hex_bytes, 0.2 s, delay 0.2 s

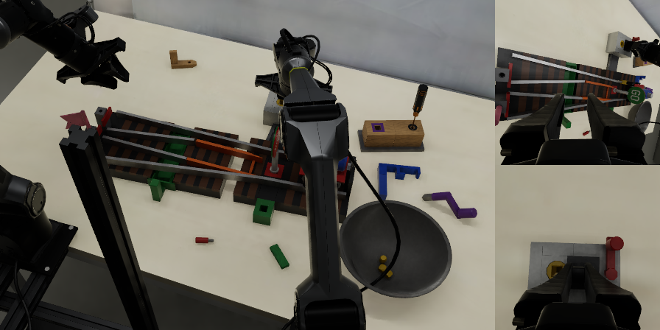R 104 893 911, 10 91 41, 97 0 -24, 14. L -255 753 823, 56 81 19, 83 -56 -6, 28. Camera 960, 0 78 63, 100 0 0

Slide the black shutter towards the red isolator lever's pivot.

7FB7FF7FE800800800EC3800800800800800800B73
